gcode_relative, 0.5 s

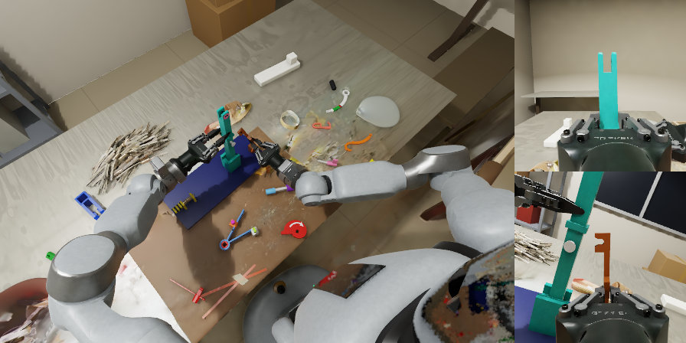R 581 -137 152, 97 10 -23, 17 -93 33, 9. L 601 -52 249, 17 -98 4, -98 -17 0, 28. Camera 138 129 960, 36 -24 -90, -55 -83 0

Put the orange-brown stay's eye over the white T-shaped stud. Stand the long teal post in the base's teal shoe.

T1 G91 G1 X-0.3 Y10.4 Z-2.8 A-4.9 B-0.4 C0.1 S0.0
T2 G91 G1 X-0.1 Y0.4 Z0.0 A0.0 B0.0 C0.0 S17.2
